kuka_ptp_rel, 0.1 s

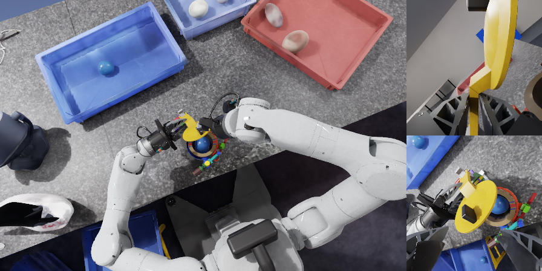R joints 74 -62 -52 -109 -129 11 -51, 392 -38 394, 30 32 -90, -49 -76 -43, 64. L joints 31 -41 -17 -81 -34 -39 -32, 498 14 259, 20 -98 -1, -72 -14 -68, 10. Camera 191 77 1257, 22 -10 -97, -41 -91 0

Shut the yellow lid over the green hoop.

R: GRIP(63.0)
L: PTP_REL {A1 0.86, A2 0.10, A3 -0.43, A4 -0.39, A5 5.50, A6 -1.79, A7 3.61}
L: GRIP(0.0)
